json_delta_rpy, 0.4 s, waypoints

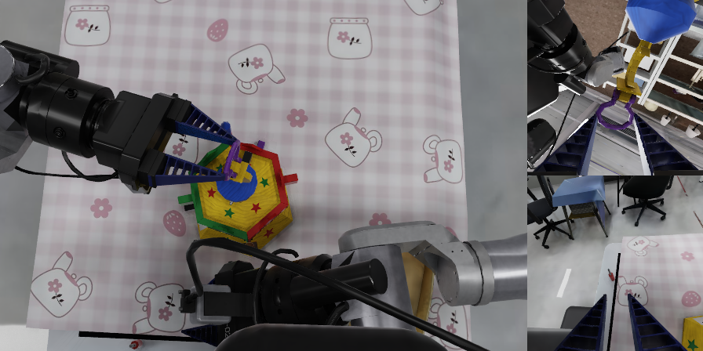R 142 116 149, -17 81 -56, 98 11 -15, 29. L 326 65 297, -29 -96 2, 90 -28 -33, 47. Camera 162 15 968, 21 1 -98, 3 -100 0

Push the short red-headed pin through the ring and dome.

{"right": {"position": {"x": -35.4, "y": 56.8, "z": -117.3}, "rotation": {"roll": 5.3, "pitch": -7.8, "yaw": 5.7}, "grip": 0.29}, "left": {"rotation": {"roll": -0.1, "pitch": -0.1, "yaw": 0.0}, "grip": 0.05}}
